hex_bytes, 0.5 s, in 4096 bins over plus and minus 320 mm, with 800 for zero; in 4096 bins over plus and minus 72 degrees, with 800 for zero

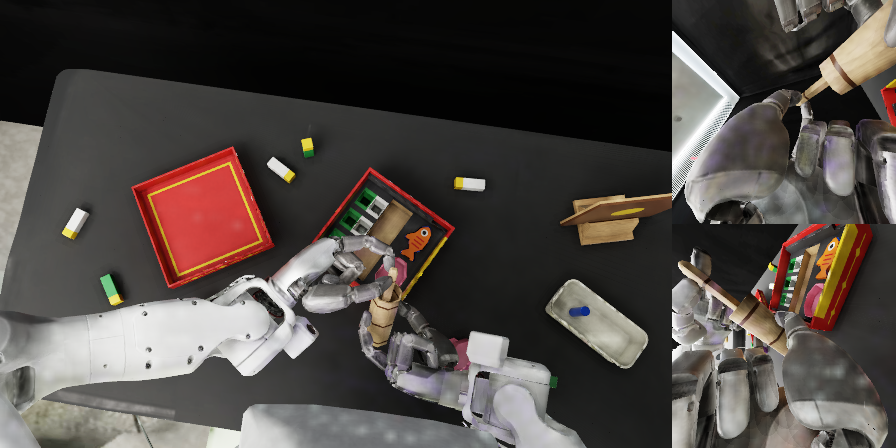R 73 879 39, -39 20 90, 90 29 33, 36, tips -51 -72 197, -49 -120 198, -26 -77 96, -8 -80 90, 10 -87 79. L 74 800 86, 99 0 -16, 15 40 91, 7, tips -41 88 188, -41 102 189, -25 79 99, -6 81 93, 14 87 84. Camera 1030, 0 98 19, 100 0 0

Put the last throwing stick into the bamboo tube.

800800800800800800FFF8008008008008008008008008008008008008008008008BB7E87FD7FF801800FFF800800800800800800800800800800800800800800800
